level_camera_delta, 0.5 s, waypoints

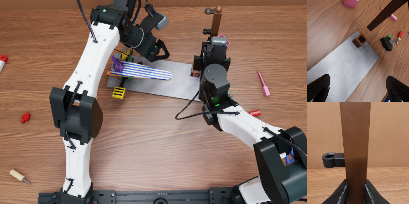R 184 692 434, 15 7 99, 99 -10 -14, 20. L 22 725 426, 69 73 6, 51 -43 -74, 69. Camera 912, 0 95 33, 100 0 0

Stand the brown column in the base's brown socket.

R484505491508500510480 L505506497499502498501
